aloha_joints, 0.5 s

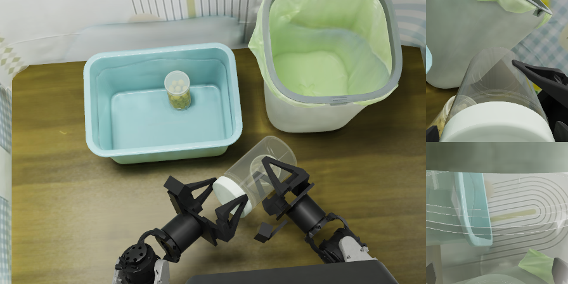R joints 32 -20 15 123 71 16 -1, 386 -53 213, 78 62 0, 12 -15 98, 87. L joints -35 4 -7 -134 22 39 31, 342 23 248, 61 -76 -21, -56 -60 57, 84. Camera 153 64 1273, 27 -2 -96, -8 -100 0
[-0.615, 0.068, -0.119, -2.333, 0.378, 0.687, 0.537, 0.93, 0.557, -0.345, 0.255, 2.141, 1.236, 0.274, -0.011, 0.96]

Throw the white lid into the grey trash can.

[-0.626, 0.045, -0.105, -2.330, 0.515, 0.749, 0.458, 0.72, 0.557, -0.345, 0.255, 2.141, 1.235, 0.271, -0.012, 0.78]
